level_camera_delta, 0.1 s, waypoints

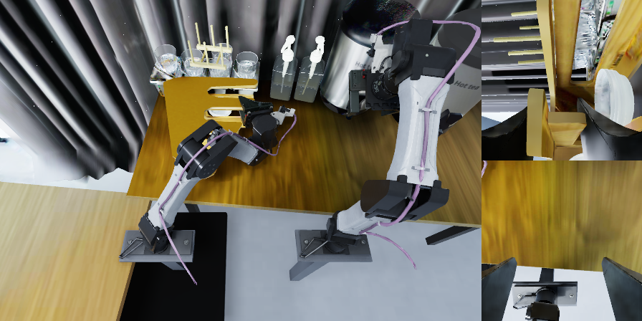R 329 550 472, 2 87 50, 100 -2 0, 87. L -3 715 656, -29 -5 96, -10 99 2, 37. Camera 861, -1 86 50, 100 1 0

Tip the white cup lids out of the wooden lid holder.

R500500500 L489506497487501528463
